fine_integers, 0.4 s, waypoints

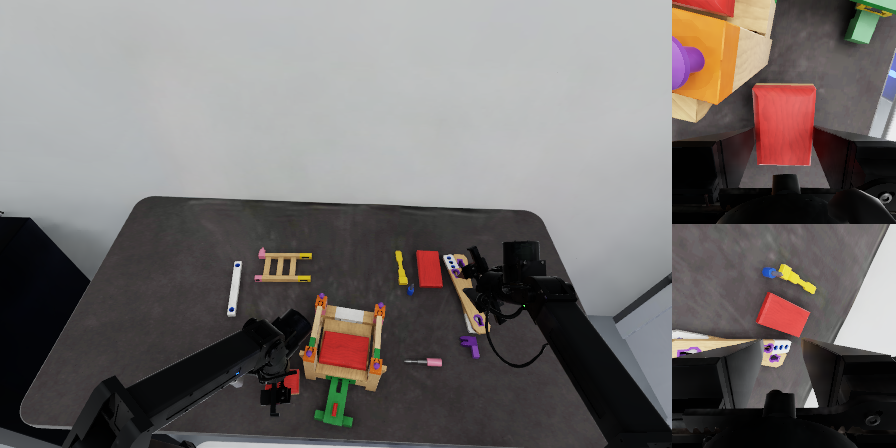R 388 -245 190, 56 28 -78, 68 39 62, 32. L 196 162 49, 3 0 -100, -99 -10 -3, 50. Camera -55 41 886, 66 1 -75, 4 -100 2
38766,-24479,19048,13451,23022,7826,3247,19624,16245,4879,-23111,20982,-340,4985

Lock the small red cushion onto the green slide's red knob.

38753,-24476,19064,13457,23010,7825,3322,12971,19911,8177,-17553,25824,-110,812
